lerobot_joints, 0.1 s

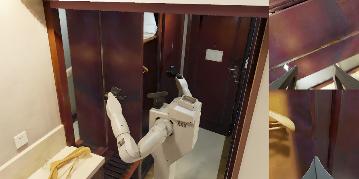R joints 27 -59 -75 89 -54 -38 14, 374 -916 249, 90 -44 1, -44 -90 -1, 0. L joints 5 101 36 -117 32 -40 38, 389 198 421, 32 -92 -24, 23 32 -92, 54. Torso joints -310. Base. Head -43 18. Camera -548 1619 1196, 43 -80 -40, -88 -48 0
{"right_j1.pos": 27.0, "right_j2.pos": -58.6, "right_j3.pos": -75.3, "right_j4.pos": 89.3, "right_j5.pos": -54.0, "right_j6.pos": -37.8, "right_j7.pos": 14.1, "right_grip.pos": 0, "left_j1.pos": 5.2, "left_j2.pos": 100.9, "left_j3.pos": 36.2, "left_j4.pos": -117.3, "left_j5.pos": 32.5, "left_j6.pos": -40.0, "left_j7.pos": 38.2, "left_grip.pos": 60, "t1.pos": -310.0, "forward.pos": 0.0, "left.pos": 0.0, "turn_left.pos": 0.0, "pan.pos": -43.2, "tilt.pos": 17.9}

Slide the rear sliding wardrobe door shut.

{"right_j1.pos": 27.0, "right_j2.pos": -58.9, "right_j3.pos": -75.1, "right_j4.pos": 88.8, "right_j5.pos": -54.0, "right_j6.pos": -37.4, "right_j7.pos": 14.1, "right_grip.pos": 0, "left_j1.pos": 5.2, "left_j2.pos": 100.9, "left_j3.pos": 36.2, "left_j4.pos": -117.3, "left_j5.pos": 32.5, "left_j6.pos": -40.0, "left_j7.pos": 38.2, "left_grip.pos": 61, "t1.pos": -310.0, "forward.pos": 0.0, "left.pos": 0.2, "turn_left.pos": 0.0, "pan.pos": -43.2, "tilt.pos": 17.9}
